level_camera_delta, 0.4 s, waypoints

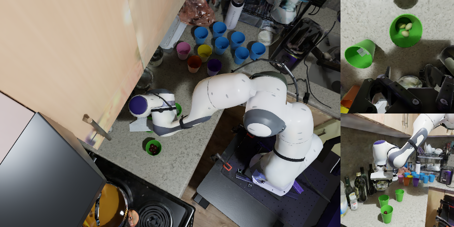R -115 1277 398, 0 97 25, -100 0 -3, 87. Camera 1424, 0 96 28, 100 0 0

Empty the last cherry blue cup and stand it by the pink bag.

done
